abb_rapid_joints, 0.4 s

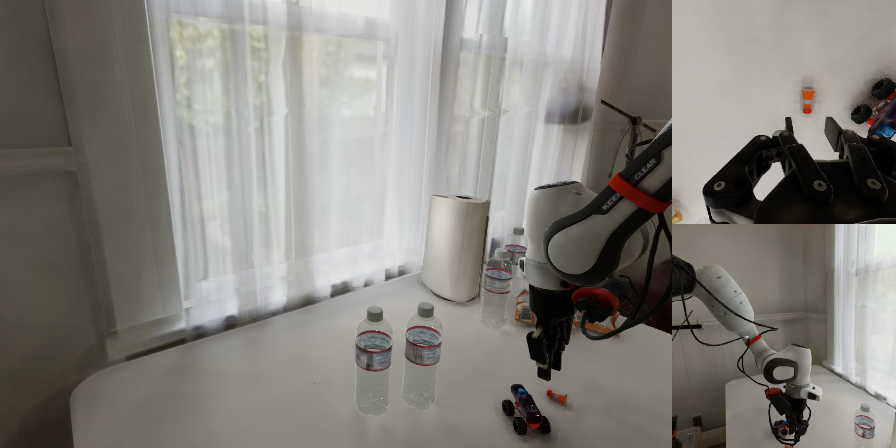R joints -7 11 1 -139 -4 143 -6, 458 -49 55, -12 -1 -99, -6 100 -1, 40. Camera 183 643 526, 78 -56 -29, -59 -81 0
MoveAbsJ [-7.2,10.8,1.4,-138.8,-4.1,143.2,-5.7], vmax, fine, tool0;
g_MoveTo 40.3;

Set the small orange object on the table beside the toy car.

MoveAbsJ [-7.2,4.9,1.6,-139.9,-2.8,137.9,-6.5], vmax, fine, tool0;
g_MoveTo 40.2;
